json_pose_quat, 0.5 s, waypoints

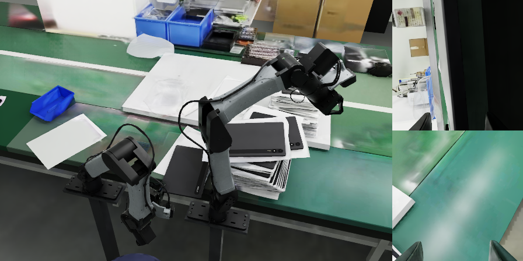R 201 -519 375, 43 -62 -66, -82 -57 0, 45. L 77 -2 -14, 95 -29 -11, -9 7 -99, 37. Camera -739 -362 1007, 74 21 -64, 27 -96 0
{"right": {"position": [0.201, -0.519, 0.375], "rotation": [0.190, 0.807, -0.422, 0.367], "gripper": 0.045}, "left": {"position": [0.077, -0.002, -0.014], "rotation": [0.409, -0.431, 0.608, -0.527], "gripper": 0.037}}

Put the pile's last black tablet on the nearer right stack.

{"right": {"gripper": 0.046}, "left": {"position": [0.076, -0.008, -0.007], "rotation": [0.406, -0.430, 0.610, -0.526], "gripper": 0.000}}
